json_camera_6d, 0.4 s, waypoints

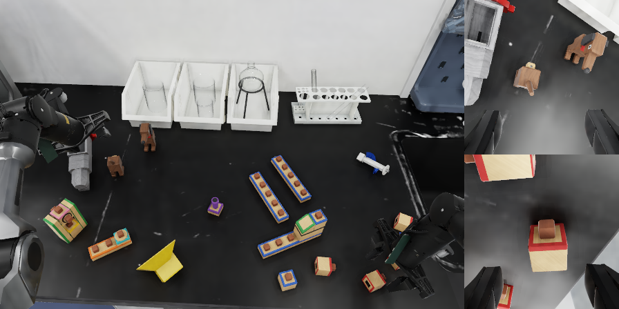R 320 247 714, -27 68 69, 35 73 -59, 55. L -332 -33 781, 9 15 98, 88 -48 -1, 59. Camera 766, 0 -65 -76
{"right": {"position": [0.320, 0.247, 0.714], "rotation": [0.898, -0.080, 0.433, 0.347, 0.732, -0.586], "gripper": 0.055}, "left": {"position": [-0.332, -0.033, 0.781], "rotation": [-0.469, -0.865, 0.179, 0.878, -0.478, -0.007], "gripper": 0.059}}

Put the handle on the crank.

{"right": {"position": [0.320, 0.247, 0.715], "rotation": [0.898, -0.079, 0.433, 0.347, 0.732, -0.586], "gripper": 0.056}, "left": {"position": [-0.168, -0.016, 0.792], "rotation": [-0.040, -0.972, 0.232, 0.989, -0.071, -0.128], "gripper": 0.060}}
